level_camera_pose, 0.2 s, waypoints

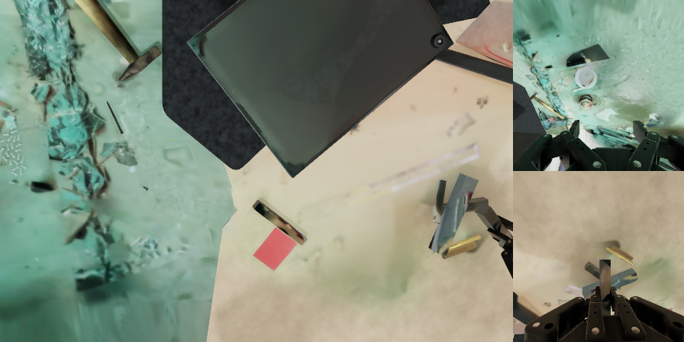R 565 871 -331, -36 92 16, -65 -12 -75, 18. L -456 560 -276, 3 88 47, -100 0 6, 88. Camera 974, 19 95 -24, 98 -19 0
R641718167464592516435488425018 L386640181503588547400500506088

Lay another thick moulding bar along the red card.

R627717169464592516435487425000
